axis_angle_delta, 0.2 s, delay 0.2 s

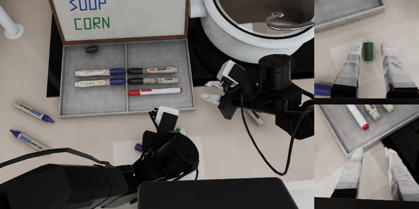R 365 -97 62, 44 70 -57, 84 -54 -1, 32. L 264 -10 61, 68 -33 -66, -33 -93 13, 27. Camera 99 39 684, 35 -1 -94, -3 -100 0

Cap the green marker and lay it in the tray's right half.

right position: -0.9 -4.7 0.0; rotation: 0.03 -0.02 -1.00 11.2; gripper: 3.3
left position: -0.1 -0.3 -0.9; rotation: 0.65 0.64 0.41 0.8; gripper: 2.7
